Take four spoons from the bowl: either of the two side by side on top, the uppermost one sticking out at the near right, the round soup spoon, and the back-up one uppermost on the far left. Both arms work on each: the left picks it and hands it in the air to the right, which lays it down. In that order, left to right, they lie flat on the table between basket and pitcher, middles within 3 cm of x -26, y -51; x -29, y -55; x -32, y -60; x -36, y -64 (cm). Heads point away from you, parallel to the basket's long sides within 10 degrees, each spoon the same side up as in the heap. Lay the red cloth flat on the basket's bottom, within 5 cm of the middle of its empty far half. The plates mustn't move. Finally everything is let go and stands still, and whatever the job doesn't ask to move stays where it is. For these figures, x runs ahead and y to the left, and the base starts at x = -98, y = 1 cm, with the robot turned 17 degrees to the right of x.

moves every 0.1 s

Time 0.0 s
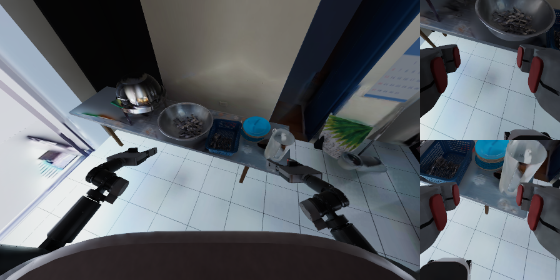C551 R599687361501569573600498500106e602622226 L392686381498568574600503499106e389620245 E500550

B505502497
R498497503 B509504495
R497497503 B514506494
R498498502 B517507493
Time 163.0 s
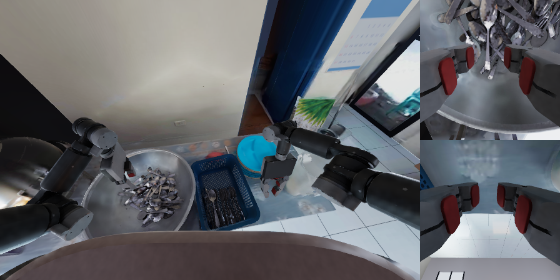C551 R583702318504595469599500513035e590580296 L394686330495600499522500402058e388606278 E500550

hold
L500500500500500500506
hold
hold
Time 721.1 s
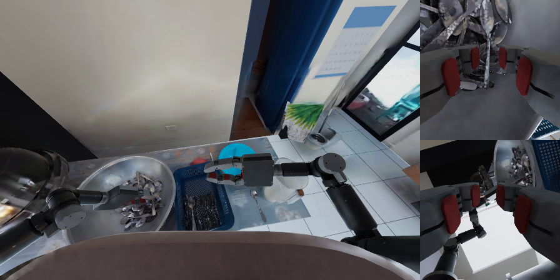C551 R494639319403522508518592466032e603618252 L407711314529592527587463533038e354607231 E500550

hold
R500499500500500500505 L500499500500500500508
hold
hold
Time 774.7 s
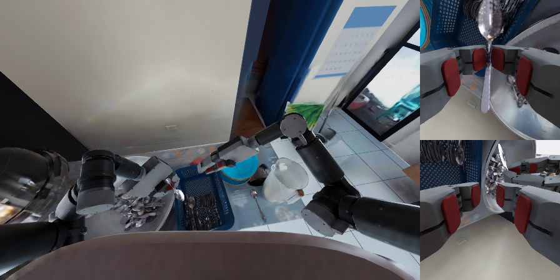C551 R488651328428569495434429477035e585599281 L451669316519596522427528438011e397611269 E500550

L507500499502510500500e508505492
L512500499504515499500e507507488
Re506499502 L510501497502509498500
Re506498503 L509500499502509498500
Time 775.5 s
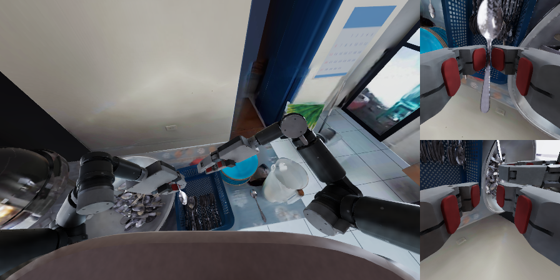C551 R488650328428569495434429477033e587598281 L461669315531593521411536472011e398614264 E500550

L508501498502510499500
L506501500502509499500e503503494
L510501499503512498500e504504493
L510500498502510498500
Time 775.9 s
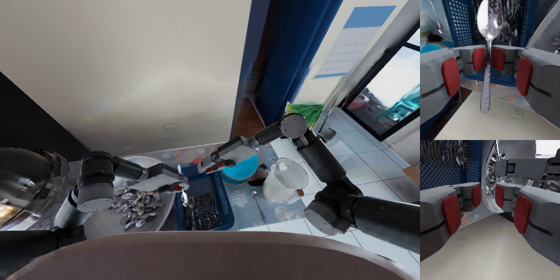C551 R488650328428569495434429477031e587598281 L465669314536591518408538488011e397615263 E500550

L508501498502510499500
R500500500500500500505 L508501500502510499500
L507500500502509499500e502501497
L506500500502507499500e505502495
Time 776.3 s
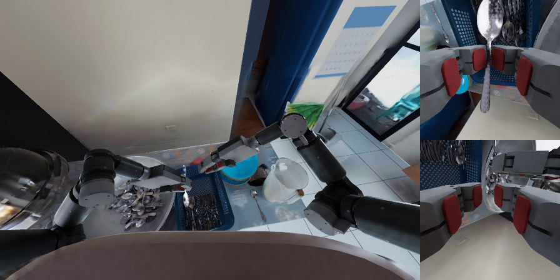C551 R488650328428569495434429477028e587598281 L468669314540590516408540502011e396615263 E500550

R500500500500500500506 L507500499502506498500
L505500499502507499500
L504501499501506500500
R500499500500500500505 L505500500501505499500
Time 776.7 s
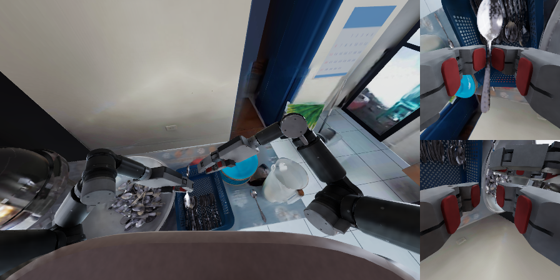C551 R488650328428569495434429477036e587598281 L471670313543589514410541512011e396615263 E500550

L504500500501505499500e504501498
L503500500501505499500e505501498
L504499500501503499500
L502500499500502500500
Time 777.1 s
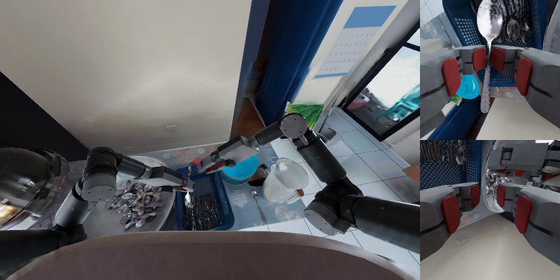C551 R488650328428569495434429477036e587598281 L472670314544589513411542518011e396615263 E500550

L502500499500503500500
L503500499501503500500
R500500500500500500507 L502500500501503500500
Re505499502 L502500500501503499500
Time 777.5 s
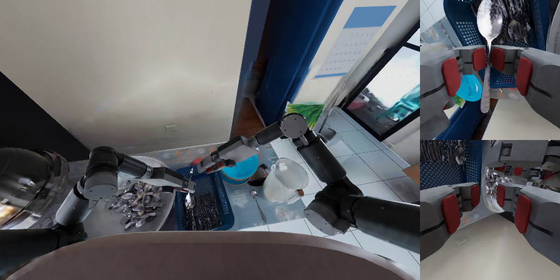C551 R488650328428569495434429477033e587598281 L473670313545588511412542523011e396615264 E500550

Re505499502 L502500500501503499500
L502500500e505500499
L502500500500502500500e506500499
L504499500501503499500
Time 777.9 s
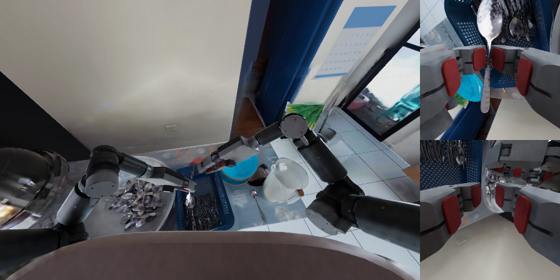C551 R488650328428569495434429477032e588598282 L474670313546588511414542527011e397615263 E500550

L503500500501503500500
L502500499500503500500
L502500500500503499500
L502500500
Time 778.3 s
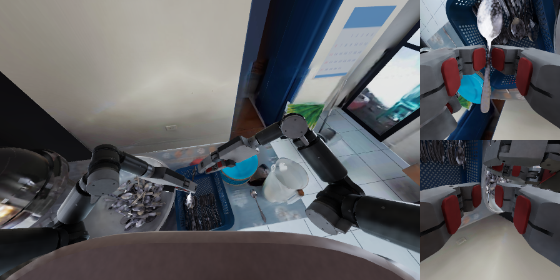C551 R488650328428569495434429477033e588598282 L475671313547588509415543530011e397614264 E500550

R500500500500500500505
hold
hold
R499499500500500500505
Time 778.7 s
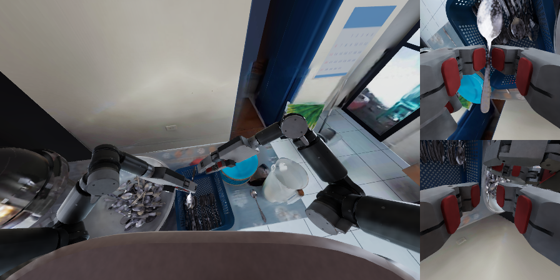C551 R488650328428569495434429477036e588598282 L475671313547588509415543531011e397614264 E500550

hold
hold
hold
hold
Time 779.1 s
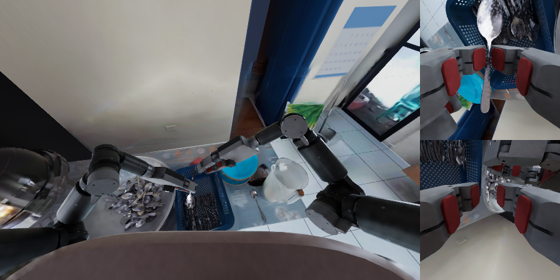C551 R488650328428569495434429477034e588598282 L475671313547588509415543531011e397614264 E500550

hold
hold
hold
hold
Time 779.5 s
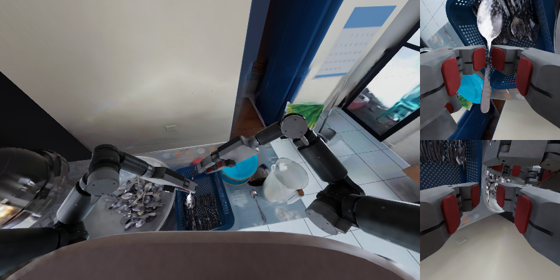C551 R488650328428569495434429477032e588598282 L475671313547588509415543531011e397614264 E500550

hold
R500500500500500500505
hold
hold
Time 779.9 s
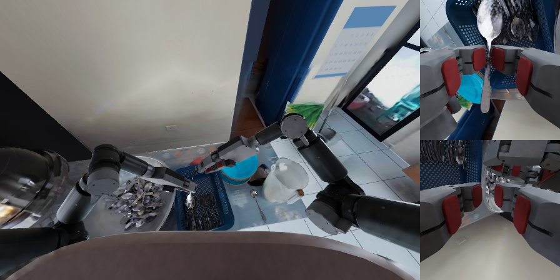C551 R488650328428569495434429477032e588598282 L475671313547588509415543531011e397614264 E500550

R500500500500500500505
hold
hold
hold
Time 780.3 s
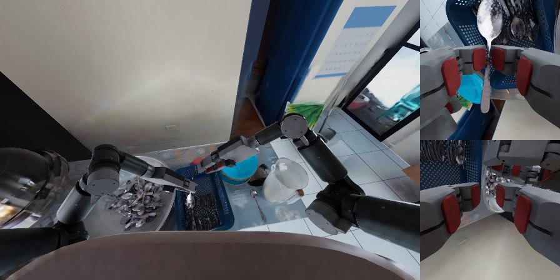C551 R488650328428569495434429477036e588598282 L475671313547588509415543531011e397614264 E500550

hold
hold
hold
R500500500500500500505
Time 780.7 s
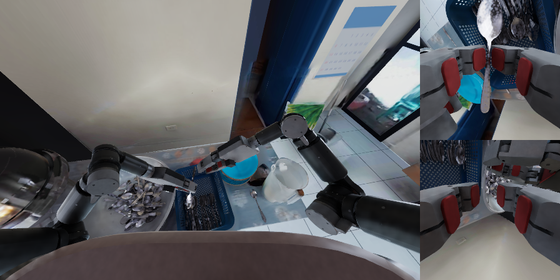C551 R488650328428569495434429477036e588598282 L475671313547588509415543531011e397614264 E500550

hold
hold
R500499500500500500505
R500499500
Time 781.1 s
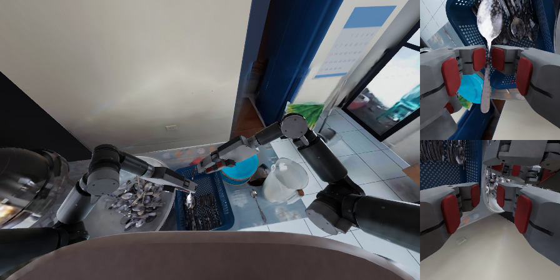C551 R488650328428569495434429477032e588598282 L475671313547588509415543531011e397614264 E500550

hold
hold
hold
hold
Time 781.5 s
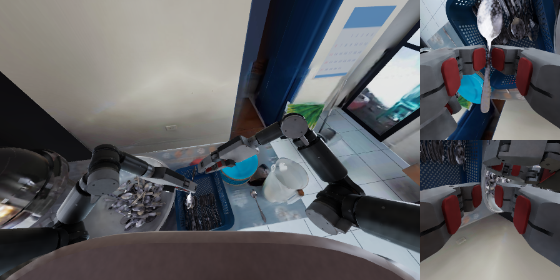C551 R488650328428569495434429477032e588598282 L475671313547588509415543531011e397614264 E500550

hold
hold
hold
hold
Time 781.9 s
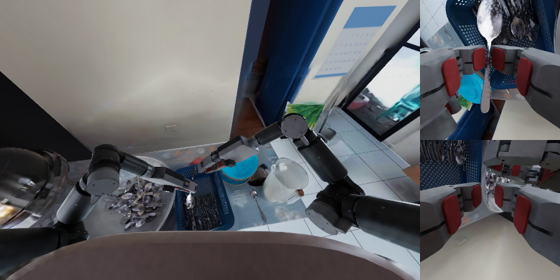C551 R488650328428569495434429477030e588598282 L475671313547588509415543531011e397614264 E500550

R500500500500500500505
hold
hold
R500500500500500500506
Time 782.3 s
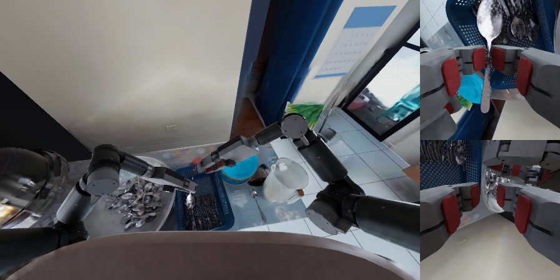C551 R488650328428569495434429477036e588598282 L475671313547588509415543531011e397614264 E500550

hold
hold
R500500500500500500505
hold
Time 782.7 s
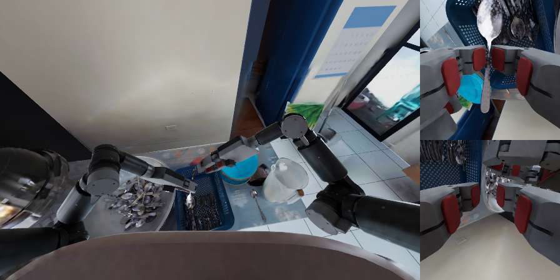C551 R488650328428569495434429477036e588598282 L475671313547588509415543531011e397614264 E500550

hold
R500499500500500500505
hold
hold
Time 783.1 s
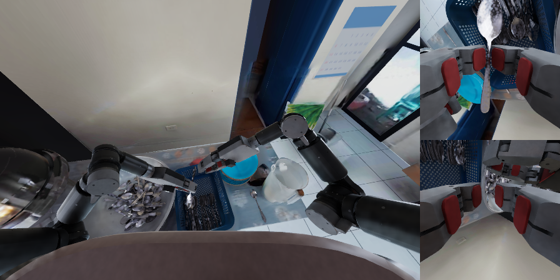C551 R488650328428569495434429477033e588598282 L475671313547588509415543531011e397614264 E500550

hold
hold
hold
hold
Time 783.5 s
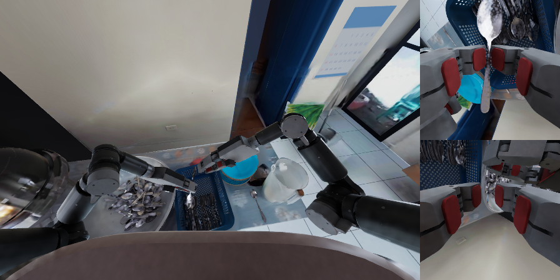C551 R488650328428569495434429477034e588598282 L475671313547588509415543531011e397614264 E500550

R500500500500500500506
hold
hold
R496504499
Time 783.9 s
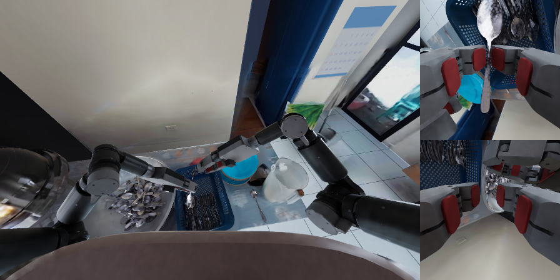C551 R488650329427569496434429477036e588598282 L475671313547588509415543531011e397614264 E500550

R492507499
R491508498499500500495
R492507499
R493506499500499500510
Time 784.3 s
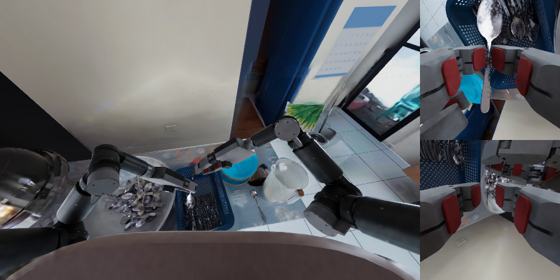C551 R485653328427569495434428477029e586598281 L475671313547588509415543531011e397614264 E500550

R493505499
R494505499
R495505499500500500505
R495504499
